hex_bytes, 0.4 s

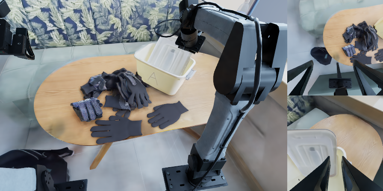R 240 324 600, 39 72 57, 83 0 -56, 30. L -323 225 317, -9 87 48, 99 2 16, 98. Camera 544, 6 74 67, 100 -8 0

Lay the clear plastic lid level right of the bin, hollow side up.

81D8049318188187F0B33800800800800800800000
